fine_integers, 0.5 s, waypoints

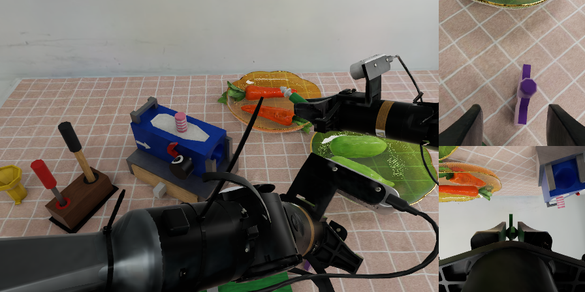R 464 -128 167, 64 70 -32, -68 70 20, 16. L 236 -101 134, 44 -44 -78, -66 -75 6, 41. Camera 13 19 529, 70 1 -71, -1 -100 -3
46443,-12785,16701,-5970,18637,7098,1649,23604,-10117,13369,25581,-9385,8606,4098

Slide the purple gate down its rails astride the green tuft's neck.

46436,-12777,16689,-5981,18628,7072,0,23153,-11193,13219,24995,-10657,9132,4190
